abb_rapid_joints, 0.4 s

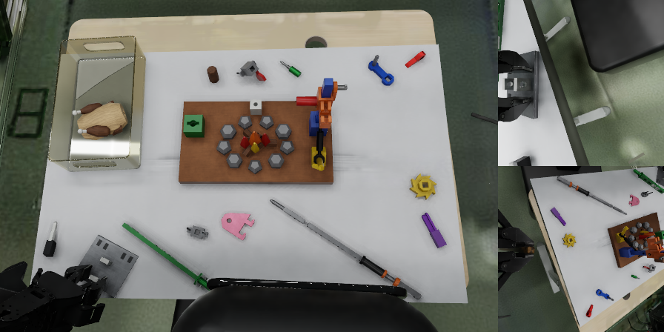R joints -122 -111 114 -124 -25 36 82, 318 -411 220, 18 47 -87, 94 -34 1, 6. L joints -8 122 -79 -149 -110 0 -18, 161 340 25, 39 -19 -90, 44 90 0, 32. Camera 137 8 821, 29 6 -96, 1 -100 -6
T_ROB_R: MoveAbsJ [-121.6,-111.1,113.7,-124.5,-24.8,36.1,82.0], vmax, fine, tool0;
T_ROB_R: g_MoveTo 6.0;
T_ROB_L: MoveAbsJ [-8.4,121.9,-79.3,-148.9,-109.9,-0.2,-18.4], vmax, fine, tool0;
T_ROB_L: g_MoveTo 31.8;

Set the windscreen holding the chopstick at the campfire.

T_ROB_R: g_MoveTo 0.0;
T_ROB_L: MoveAbsJ [-8.3,122.4,-79.3,-149.0,-110.3,-0.1,-17.9], vmax, fine, tool0;
T_ROB_L: g_MoveTo 0.0;
